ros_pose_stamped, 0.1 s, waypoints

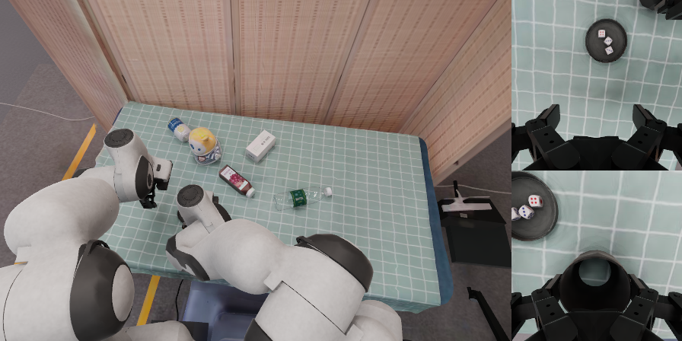R 346 166 54, -1 0 -100, -3 -100 0, 72. L 455 340 141, -1 0 -100, -100 3 1, 85. Camera 63 7 1041, 48 -1 -88, 3 -100 2
right_pose: {position: {x: 0.3460, y: 0.1655, z: 0.0539}, orientation: {x: 1.000, y: -0.016, z: -0.004, w: 0.000}}
right_gripper: {position: 0.0723}
left_pose: {position: {x: 0.4550, y: 0.3395, z: 0.1410}, orientation: {x: 0.695, y: -0.719, z: -0.002, w: 0.002}}
left_gripper: {position: 0.0850}

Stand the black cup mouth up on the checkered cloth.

right_pose: {position: {x: 0.3458, y: 0.1667, z: 0.0513}, orientation: {x: 1.000, y: -0.014, z: -0.001, w: -0.003}}
right_gripper: {position: 0.0850}
left_pose: {position: {x: 0.4546, y: 0.3394, z: 0.1411}, orientation: {x: 0.695, y: -0.719, z: -0.001, w: 0.002}}
left_gripper: {position: 0.0450}
